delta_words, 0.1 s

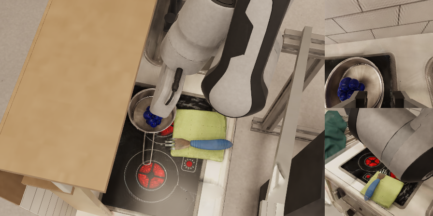R -1 752 362, -34 94 -10, 22 18 96, 29. Camera 808, 0 92 38, 100 0 0

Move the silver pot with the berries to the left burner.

R left 4 down 16 away 4 tipaway 1 cw 1 close 1
